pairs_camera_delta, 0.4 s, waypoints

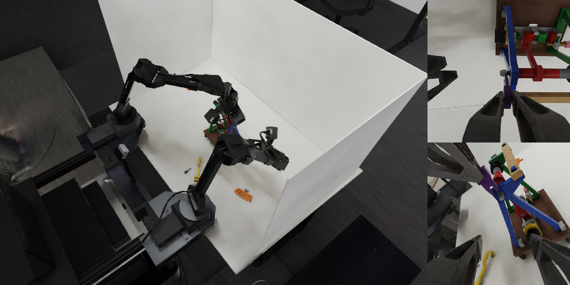R 137 -6 1261, -59 -43 68, 74 3 67, 54. L 90 -100 1258, 21 45 86, -49 -71 50, 8. Camera 1231, 0 -58 -81

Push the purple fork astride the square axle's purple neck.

R: rotation rx=-0.1 ry=-0.1 rz=+0.1 grip=+1 | L: position x=+1 y=-2 z=+8 rotation rx=+0.1 ry=+0.2 rz=-0.8 grip=-8
